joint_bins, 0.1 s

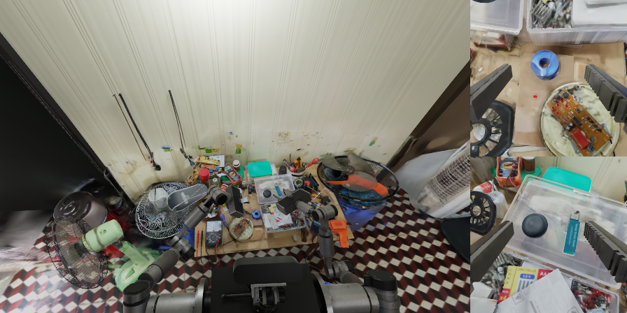R joints 126 -87 -95 -103 19 87 -15, 533 -190 253, 74 30 -60, 44 -90 8, 62. L joints -130 -101 134 -76 -41 80 33, 489 -14 174, 7 -59 -81, -99 -10 -1, 66. Camera -68 65 1294, 65 -1 -76, -4 -100 -2

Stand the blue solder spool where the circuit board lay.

done
